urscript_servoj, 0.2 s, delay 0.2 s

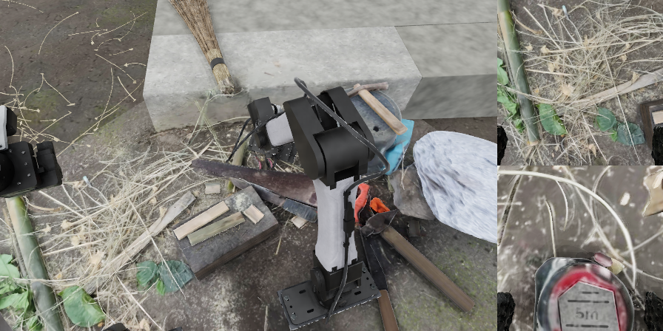R joints 2 114 58 -5 18 36, 424 -254 35, 45 -31 -84, -62 -78 -4, 85. L joints 12 76 97 -85 5 9, 267 254 356, 45 1 -90, 1 -100 0, 94. Camera -100 7 795, 53 -18 -83, -32 -95 0
servoj([0.0337, 1.9962, 1.0098, -0.0933, 0.3177, 0.6321]) # right
rq_move(23) # right
servoj([0.2054, 1.3293, 1.7012, -1.4829, 0.0863, 0.1647]) # left
rq_move(0) # left

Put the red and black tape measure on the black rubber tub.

servoj([0.0333, 2.0007, 1.0171, -0.1042, 0.3171, 0.6318]) # right
rq_move(185) # right
